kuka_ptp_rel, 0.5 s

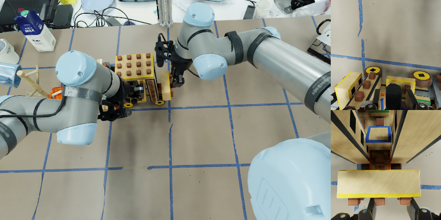R joints 103 -58 85 -121 -76 -79, 624 -22 104, -1 25 -97, 100 4 0, 46. L joints -98 -98 -116 -38 80 167, 522 115 161, 26 -22 -94, -3 97 -23, 39. Camera 177 -20 802, 42 4 -91, -2 -100 -5

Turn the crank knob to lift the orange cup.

R: GRIP(5.4)
L: PTP_REL {A1 0.74, A2 5.15, A3 2.87, A4 -8.18, A5 -0.21, A6 0.72}
